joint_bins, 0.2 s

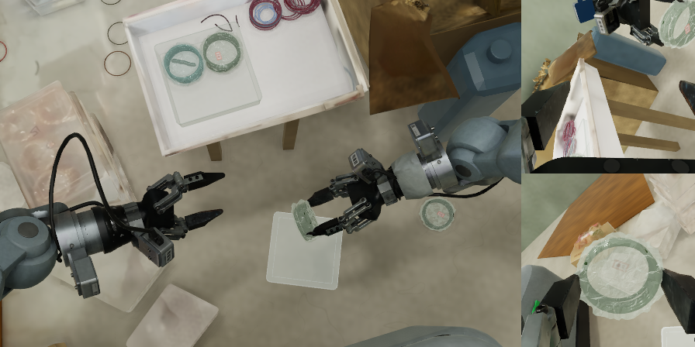R joints 8 32 -102 92 84 19 -49, 277 -78 279, -6 95 -30, 80 -13 -58, 62. L joints -13 -24 92 -102 26 -39 -22, 338 48 381, 6 -97 -24, -40 20 -89, 88. Camera 139 45 1330, 22 -6 -97, -29 -96 0

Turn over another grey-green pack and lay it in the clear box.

120 134 134 125 141 134 121 125 145 121 126 140 157 131 92 221
